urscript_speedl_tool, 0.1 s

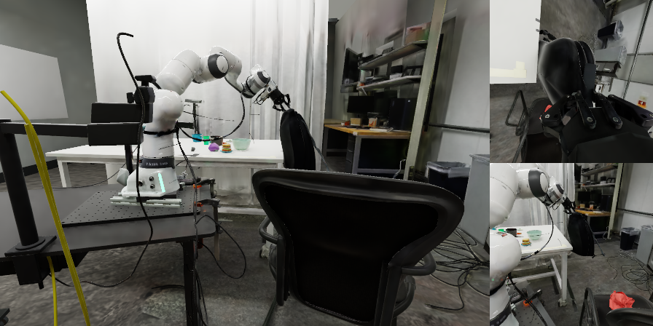R 283 15 1503, 66 75 7, 75 -66 5, 27. Camera 330, 0 24 97, 100 0 0

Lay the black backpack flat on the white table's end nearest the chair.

speedl(in_tool([0.013, -0.037, -0.024, 0.00, 0.00, 0.00]), a=5)
rq_move(254)
